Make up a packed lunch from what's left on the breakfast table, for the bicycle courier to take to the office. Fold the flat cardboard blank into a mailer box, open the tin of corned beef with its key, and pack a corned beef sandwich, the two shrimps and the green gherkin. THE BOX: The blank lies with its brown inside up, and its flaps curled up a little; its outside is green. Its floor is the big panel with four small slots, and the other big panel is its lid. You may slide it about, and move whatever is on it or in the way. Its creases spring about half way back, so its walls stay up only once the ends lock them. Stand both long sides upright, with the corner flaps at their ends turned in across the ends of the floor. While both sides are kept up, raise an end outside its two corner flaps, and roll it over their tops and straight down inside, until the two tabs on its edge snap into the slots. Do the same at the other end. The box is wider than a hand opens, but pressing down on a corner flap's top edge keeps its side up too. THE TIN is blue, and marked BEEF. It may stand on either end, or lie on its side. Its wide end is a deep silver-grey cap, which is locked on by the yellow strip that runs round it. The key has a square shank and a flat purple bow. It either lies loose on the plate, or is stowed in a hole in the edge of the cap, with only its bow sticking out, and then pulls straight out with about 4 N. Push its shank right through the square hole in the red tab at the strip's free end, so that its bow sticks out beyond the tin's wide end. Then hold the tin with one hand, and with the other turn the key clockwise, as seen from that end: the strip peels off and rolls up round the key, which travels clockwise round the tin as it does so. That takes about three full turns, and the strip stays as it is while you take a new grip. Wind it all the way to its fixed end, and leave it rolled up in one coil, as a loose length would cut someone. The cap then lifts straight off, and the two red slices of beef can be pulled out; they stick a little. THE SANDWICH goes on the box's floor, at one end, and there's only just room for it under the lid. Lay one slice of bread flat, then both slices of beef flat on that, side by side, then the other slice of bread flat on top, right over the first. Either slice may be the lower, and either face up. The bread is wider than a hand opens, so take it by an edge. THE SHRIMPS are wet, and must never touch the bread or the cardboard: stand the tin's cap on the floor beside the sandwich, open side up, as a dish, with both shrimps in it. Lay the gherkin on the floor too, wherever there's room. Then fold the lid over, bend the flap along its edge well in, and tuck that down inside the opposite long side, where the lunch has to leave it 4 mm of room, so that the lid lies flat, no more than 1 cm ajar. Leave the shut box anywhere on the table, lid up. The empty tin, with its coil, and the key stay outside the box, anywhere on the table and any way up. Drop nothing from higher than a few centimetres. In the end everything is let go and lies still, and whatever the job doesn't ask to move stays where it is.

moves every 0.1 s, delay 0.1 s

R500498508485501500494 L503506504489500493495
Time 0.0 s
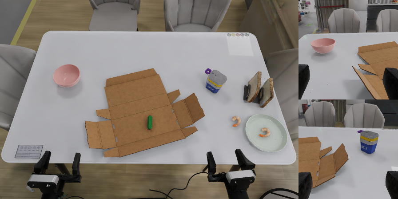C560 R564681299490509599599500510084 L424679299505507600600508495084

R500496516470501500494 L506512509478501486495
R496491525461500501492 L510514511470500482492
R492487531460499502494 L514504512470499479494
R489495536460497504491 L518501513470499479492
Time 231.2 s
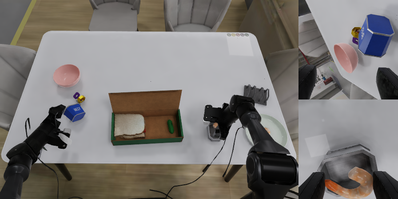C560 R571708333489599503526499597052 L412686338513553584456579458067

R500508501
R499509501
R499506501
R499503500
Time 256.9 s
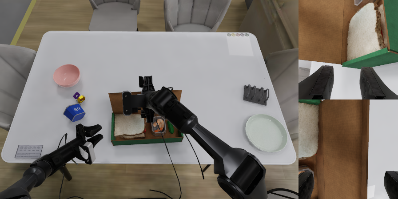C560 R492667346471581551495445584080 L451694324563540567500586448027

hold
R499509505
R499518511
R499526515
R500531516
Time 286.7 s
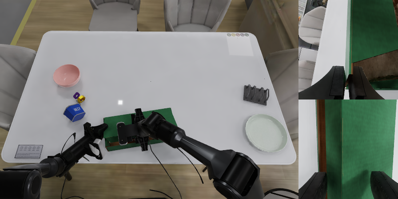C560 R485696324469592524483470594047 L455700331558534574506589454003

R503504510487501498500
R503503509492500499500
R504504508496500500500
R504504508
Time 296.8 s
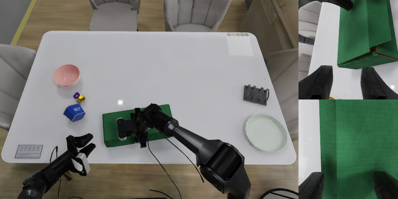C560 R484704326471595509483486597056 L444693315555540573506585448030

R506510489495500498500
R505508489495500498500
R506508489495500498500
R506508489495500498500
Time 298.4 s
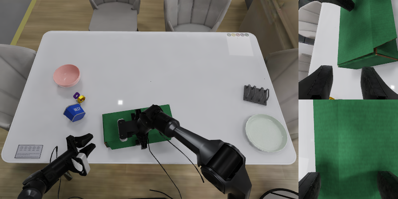C560 R485705325469595508483487598063 L444693315555540573506585448030

R503504497
R503504497
R503504497
R503504497
R503504497
R503504497
R503504497
R503504497
R503504497
R501501499 L501500503501500499500
R499497501500501499500 L503500506502501499500
R500490501503501499500 L503500509503501499500
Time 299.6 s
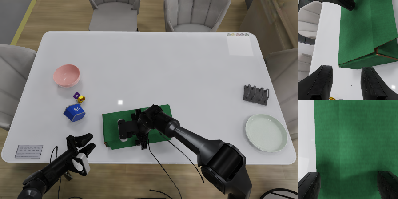C560 R485705324470595507483487598063 L444693315555539574506586450030

R500483501507501500500 L504501510503502500500
R499476502509500501500 L504501510503502500496
R497469506511500503500 L504500510503502500500
R494469511511500504500 L504500507
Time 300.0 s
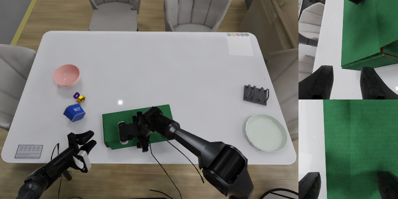C560 R487705321474596506483489598063 L445693318556538574505587452028

R491466514512500506500 L504500506
R489464517513500507500 L505500505502502499500
R489463517513499507500 L505500505502502499500
R489465517512499507500 L504499503502502499500
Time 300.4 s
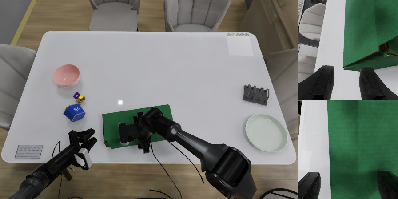C560 R489702320476597508484488598063 L445694321556536574506588453027

R488464518512499508500 L504498502
R487464519512499508500 L504498500
R487463519512499508500 L504498499
R487462520512499508500 L504498499
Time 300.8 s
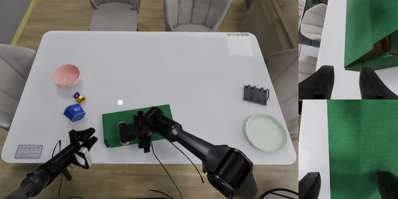C560 R489700321476597509483487598063 L445694321556536575506588454027

R487464519512500508500 L504498499
R488467519512500508500 L503499499
R488469518512500508500 L502499499
R488470517511499508500
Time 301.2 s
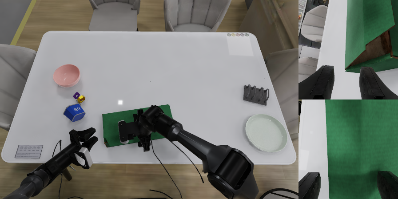C560 R489698321476597510483486598063 L446693321557535574506589454027

R487471517511499508500
R488471517511499508500
R489475515510499507500
R492484511507499505500
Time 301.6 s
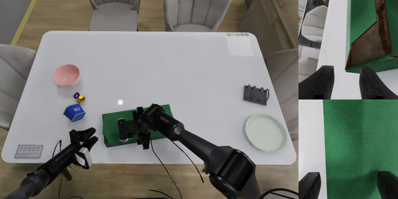C560 R487694323473595515484480597063 L446693321557535574506589454027

R494492506504500503500
R497497503
R498499502
hold
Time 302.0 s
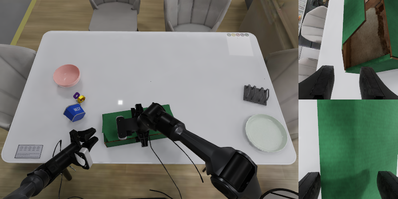C560 R486691325470594519484476596063 L446693321557535574505589454027

hold
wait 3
L506501510498500500500
L513503519496500499500
L513506523495499499500
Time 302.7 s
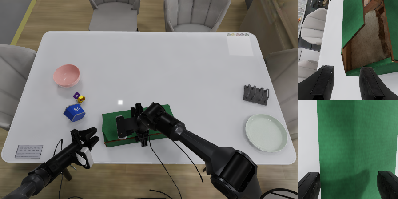C560 R486691325470593519484475596063 L448693322559535573505589454027

L510509522494497499500
L508510518496497500500
L507509516498497500500
L506508515
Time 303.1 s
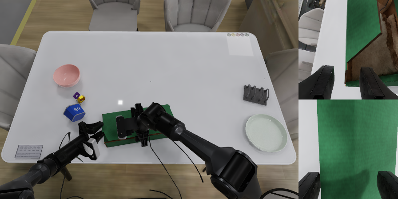C560 R486691325470593519484475596063 L453695329560537571506586449027

L506507514
L503504510
L500502506
L498500503
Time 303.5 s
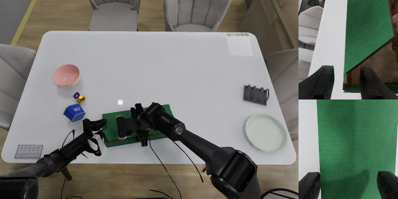C560 R486691325470593519484475596063 L455697332559538572508586449027

L498500501
L498499501501500502486
L498499501501500502486
L499499501501500502493
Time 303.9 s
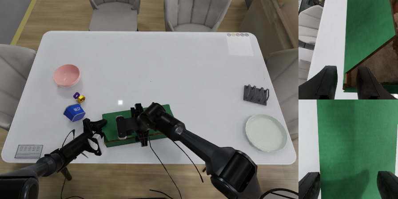C560 R486691325470593519484475596063 L455698333559538572507586449017

hold
hold
L500498500
L500498500501500500487
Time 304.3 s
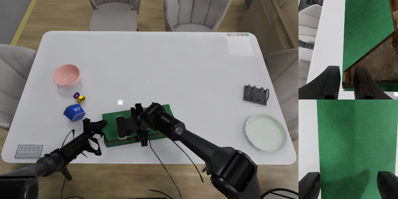C560 R486691325470593519484475596063 L454698333558539572506586449013

L500498500500500500487
hold
hold
hold
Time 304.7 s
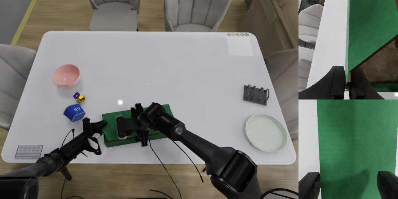C560 R486691325470593519484475596063 L454697333558538572507586449003

R501496496
R502493492
R502489493
R502487494
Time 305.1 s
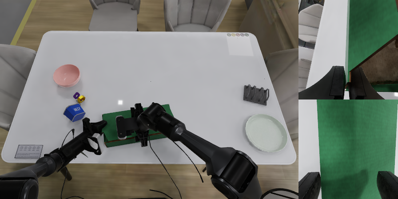C560 R485690325469593520484474595063 L454697333558538572507586449003

R502488496
R502490497
R502493500
R502497502
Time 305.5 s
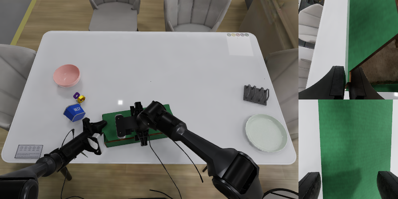C560 R485686325469593520484474595063 L454697333558538572507586449003

R502500504
R501502503
R502504502
R503504500
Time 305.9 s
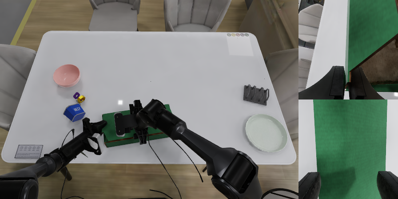C560 R484685326468592521485473595063 L454697333558538572507586449003

R504504499
R504503499
R504504499
R502503499
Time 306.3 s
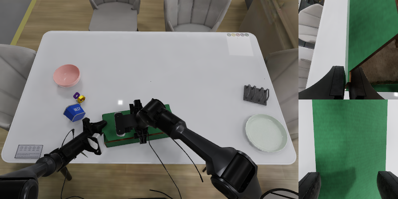C560 R485685326469593520485474595063 L454697333558538572507586449003

R501502499
hold
hold
hold
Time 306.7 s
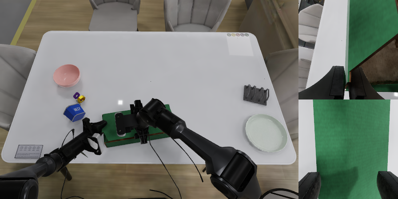C560 R485686326470593520484475595063 L454697333558538572507586449003

hold
R499504501
R499509502
R499512504
R498514504
R498514505
R497516507
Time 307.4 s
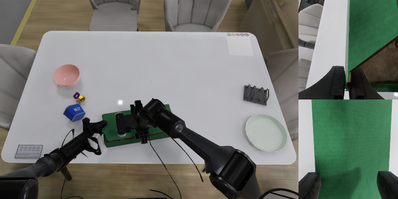C560 R485688327470593519484475596063 L454697333558538572507586449003

R497517509499499500500
R497517510498499500500
R497516512
R498514512498500500500
